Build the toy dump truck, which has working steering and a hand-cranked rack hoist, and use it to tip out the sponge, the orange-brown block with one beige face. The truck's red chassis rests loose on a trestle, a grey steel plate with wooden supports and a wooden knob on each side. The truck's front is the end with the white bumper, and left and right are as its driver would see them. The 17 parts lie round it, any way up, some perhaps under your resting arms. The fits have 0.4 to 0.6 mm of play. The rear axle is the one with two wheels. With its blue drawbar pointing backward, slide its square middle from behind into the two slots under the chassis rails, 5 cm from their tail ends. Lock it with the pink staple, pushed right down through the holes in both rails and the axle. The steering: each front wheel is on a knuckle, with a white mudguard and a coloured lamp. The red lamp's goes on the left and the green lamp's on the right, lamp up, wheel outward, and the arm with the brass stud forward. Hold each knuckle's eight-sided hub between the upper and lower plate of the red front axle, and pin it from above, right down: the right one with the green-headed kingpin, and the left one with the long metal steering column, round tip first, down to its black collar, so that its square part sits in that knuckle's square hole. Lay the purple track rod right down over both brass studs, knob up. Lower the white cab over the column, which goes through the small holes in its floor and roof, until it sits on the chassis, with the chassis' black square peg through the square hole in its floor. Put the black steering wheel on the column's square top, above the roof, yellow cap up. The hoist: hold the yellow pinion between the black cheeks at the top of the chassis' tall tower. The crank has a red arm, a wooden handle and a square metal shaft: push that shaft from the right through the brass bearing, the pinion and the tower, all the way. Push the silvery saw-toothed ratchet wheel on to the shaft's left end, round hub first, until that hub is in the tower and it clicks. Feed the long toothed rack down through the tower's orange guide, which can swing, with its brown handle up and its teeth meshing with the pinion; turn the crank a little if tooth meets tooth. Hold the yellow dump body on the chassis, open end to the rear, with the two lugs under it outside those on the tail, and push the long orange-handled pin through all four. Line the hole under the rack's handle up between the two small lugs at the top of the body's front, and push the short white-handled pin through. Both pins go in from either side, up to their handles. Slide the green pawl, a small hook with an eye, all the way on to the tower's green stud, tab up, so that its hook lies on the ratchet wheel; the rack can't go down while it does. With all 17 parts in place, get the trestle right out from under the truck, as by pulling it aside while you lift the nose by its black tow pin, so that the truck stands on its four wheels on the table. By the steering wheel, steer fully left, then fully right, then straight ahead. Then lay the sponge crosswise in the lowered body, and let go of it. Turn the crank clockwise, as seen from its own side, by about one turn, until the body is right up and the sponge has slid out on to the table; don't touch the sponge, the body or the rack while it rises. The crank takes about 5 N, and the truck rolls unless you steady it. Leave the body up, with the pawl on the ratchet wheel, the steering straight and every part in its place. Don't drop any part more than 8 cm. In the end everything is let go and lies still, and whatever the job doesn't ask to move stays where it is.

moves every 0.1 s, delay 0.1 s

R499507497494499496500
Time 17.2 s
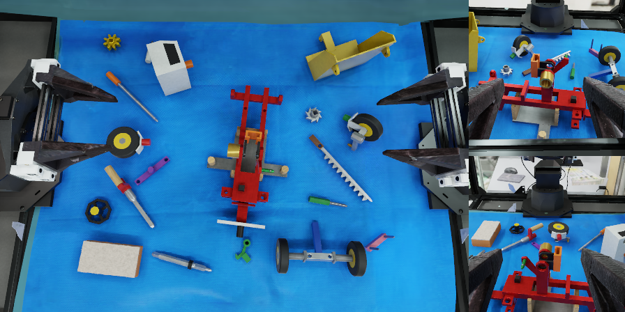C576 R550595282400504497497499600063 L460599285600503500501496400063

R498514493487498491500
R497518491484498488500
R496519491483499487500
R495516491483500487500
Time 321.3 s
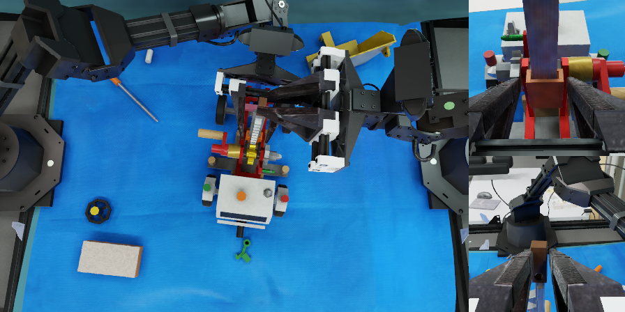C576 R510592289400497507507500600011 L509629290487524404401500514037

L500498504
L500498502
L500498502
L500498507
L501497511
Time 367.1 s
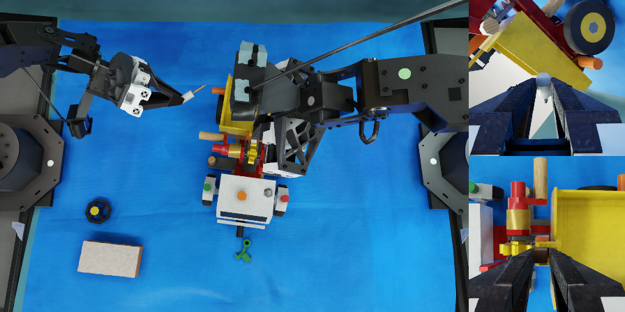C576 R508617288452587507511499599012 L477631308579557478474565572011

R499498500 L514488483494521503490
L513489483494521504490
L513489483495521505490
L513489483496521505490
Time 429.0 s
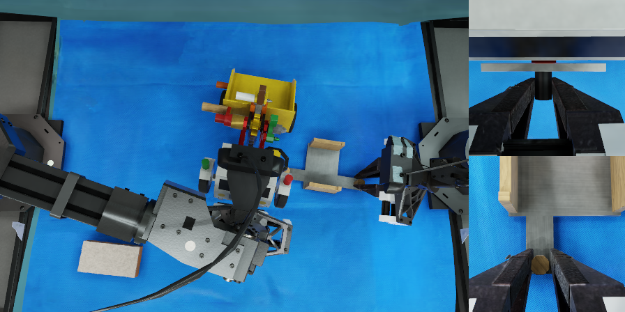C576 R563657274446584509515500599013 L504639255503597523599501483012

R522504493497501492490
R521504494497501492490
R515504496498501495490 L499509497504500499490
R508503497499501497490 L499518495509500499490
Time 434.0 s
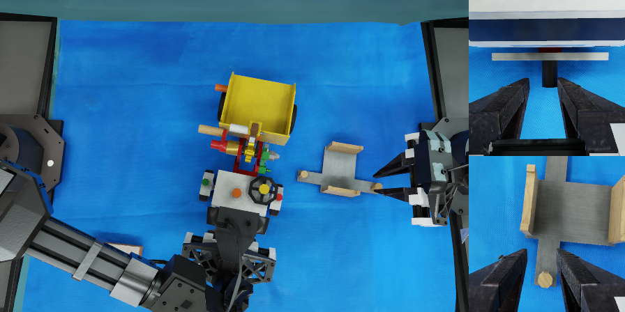C576 R566644271438578499503504600023 L500655249508584554598504480022

R472484497501486516500 L462487489500522503500
R471484497501485514500 L461490491500522503500
R469484498501484510505 L461491493500522502500
R467481497500484508505 L461492492500523502500
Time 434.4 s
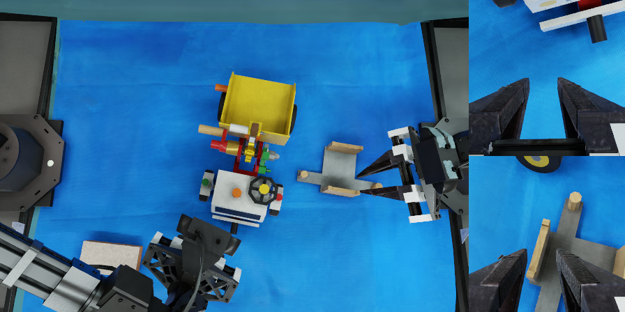C576 R557639270425565487485503599024 L486652246516584551590509456022

R466480496500482504509 L462492493500523502510
R467479496501479501507 L463494493500523502510
R470481497503477498509 L464495493499523501512
R471482498504478497506 L464496494499523501508
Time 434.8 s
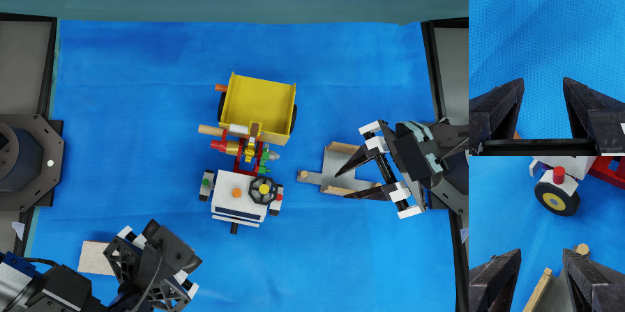C576 R547634269428562469462502593034 L472651244527585545574512434033

R473483499505479495509 L464496493498523501510
R475484499505480495507 L465496494498523501507
R477484501506480494508 L465497494498523500511
R478485501507481494505 L466497494498522500508
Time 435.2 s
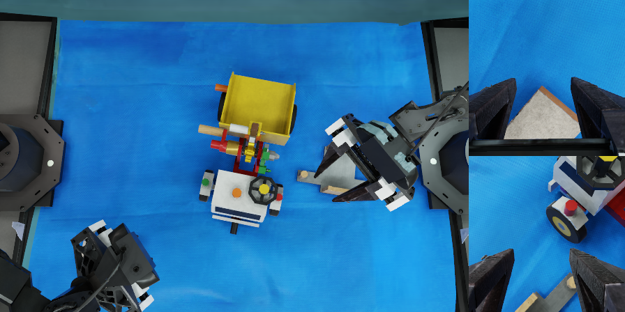C576 R540629267443569455438500579045 L459649242537586535553511416045

R478485500508482494506 L467498493498523499510
R479485499509482494500 L467499494497523499507
R479484499510483494505 L468499493497523499508
R481484497511482494500 L468499494497523499505
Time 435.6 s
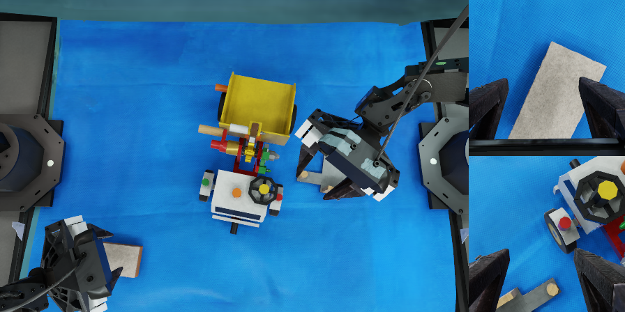C576 R534626268462579452421500562052 L447648241545587521529508405058

R481484496512483494506 L469500494497523499500
R481485497513484495505 L469501494497523499500
R481484497514485495505 L473503494496521498500
R481483497515486495500 L477505494497520498500
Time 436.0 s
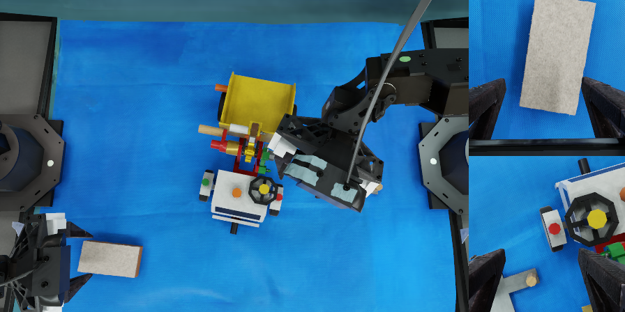C576 R528624267480589459410499543059 L436648239550586504504503400061

R482484497516487495500 L488508496499513499500
R481483497517488495500 L497510498500506500500
R482483497517490496500 L501508499
R483482497516492497500 L501507500
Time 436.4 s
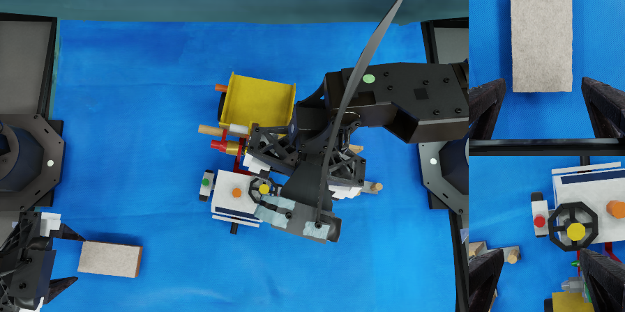C576 R523621267494597476404501527060 L432649238552585494490499401061

R486485497512495499500 L501505502
R488487497510497500500 L501505502
R488488498510498500500 L501505502
R488488498510498500500 L501505502
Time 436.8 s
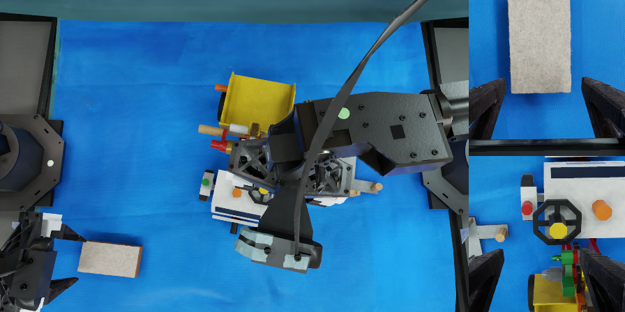C576 R519620267500600493402502520060 L432649238552585494489499401061

R492489496507498501500 L501503501
R495492496502499502500 L500502501
R496496497
R496497498499501503500
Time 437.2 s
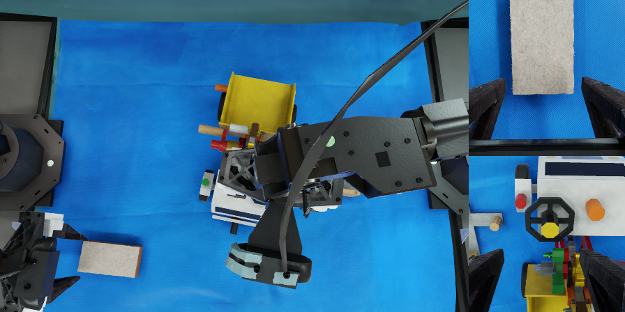C576 R518620267503600501402503518060 L432650238551586495489501401061

R497496498499501503500
R498495498
R499494498
R499493498
